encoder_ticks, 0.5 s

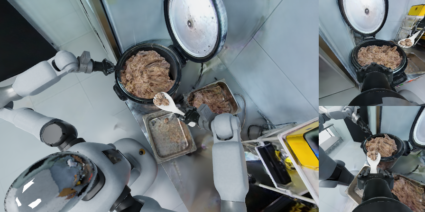R joints -120 -45 85 96 76 -23 -60, 442 -58 351, -7 65 -75, 100 2 -8, 35. L joints 155 -23 -119 -123 -74 37 26, 428 339 308, 68 -43 -59, -54 -84 0, 0. Camera 223 -134 1219, 20 18 -96, 68 -73 0
684,1534,3011,3136,2909,1781,1370,35,3807,1782,693,652,1203,2468,2345,0

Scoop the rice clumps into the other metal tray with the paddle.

782,1647,2950,3266,2899,1737,1395,0,3807,1782,693,652,1203,2468,2345,0
